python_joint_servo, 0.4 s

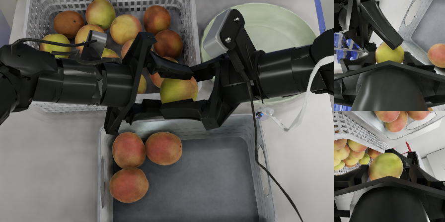R joints 17 101 -71 68 55 -78, 335 -5 157, 12 84 -52, -89 32 32, 68. L joints -20 99 -66 -75 50 -5, 340 5 154, 20 -86 -48, -43 37 -83, 52. Camera 3 1 726, 47 2 -88, 1 -100 -2
right.servo_j([0.300, 1.760, -1.236, 1.192, 0.966, -1.369])
right.gripper.move(0.068)
left.servo_j([-0.342, 1.732, -1.151, -1.309, 0.872, -0.089])
left.gripper.move(0.052)

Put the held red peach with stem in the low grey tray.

right.servo_j([0.301, 1.771, -1.242, 1.184, 0.951, -1.370])
right.gripper.move(0.053)
left.servo_j([-0.341, 1.733, -1.152, -1.307, 0.874, -0.090])
left.gripper.move(0.048)
